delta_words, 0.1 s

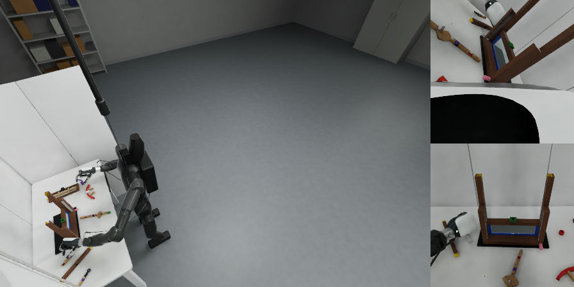R -1158 1530 1027, -3 26 -96, -68 -72 -18, 44, tips -61 120 175, -55 187 167, -41 122 106, -58 127 97, -85 124 93. L -1064 1628 472, -40 50 -76, -88 1 47, 25, tips -6 129 185, -6 175 180, 5 124 115, 24 130 113, 45 130 116. Camera 1692, 0 72 70, 100 0 0

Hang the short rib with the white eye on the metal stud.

R right 0 tipaway 0 open 6t500500500i500499500 L right 2 down 10 away 5 tipleft 1 open 7t500501500i500499500
